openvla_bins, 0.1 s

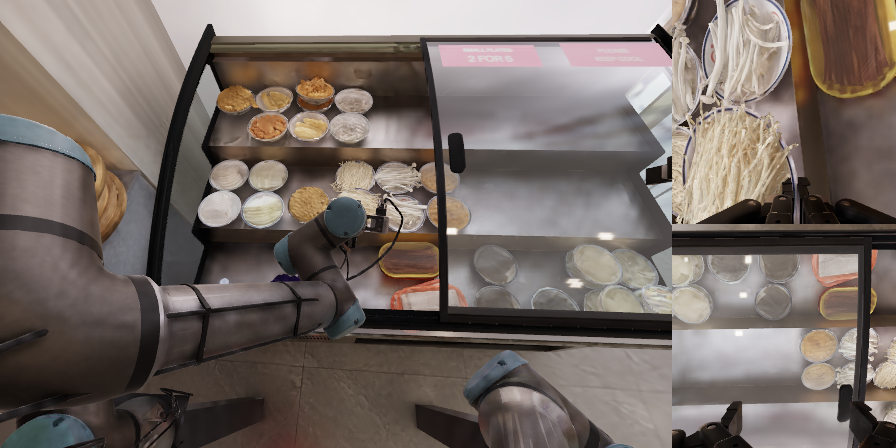R 464 -61 376, 2 3 100, -100 -4 2, 88. L 53 3 818, 12 6 99, -14 99 -4, 6. Camera 798, -2 -50 -87

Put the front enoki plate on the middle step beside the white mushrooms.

128 128 128 128 128 128 255 128 129 133 128 128 128 0
